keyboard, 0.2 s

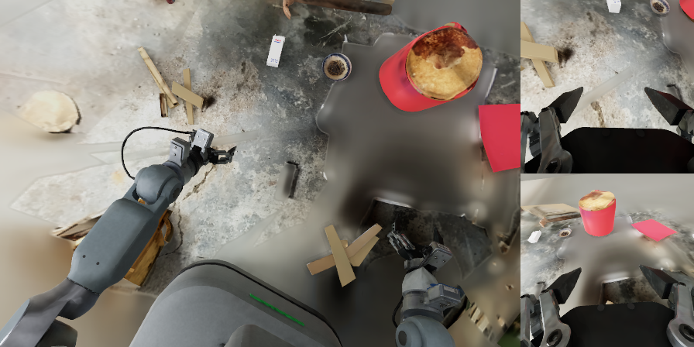R 407 784 -82, 27 60 75, 94 1 -35, 101. L -119 924 151, 40 78 48, 89 -20 -41, 101. Camera 1011, 0 100 5, 100 0 0

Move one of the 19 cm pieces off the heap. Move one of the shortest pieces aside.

L> a90 f12 w38 k3 q10 l2
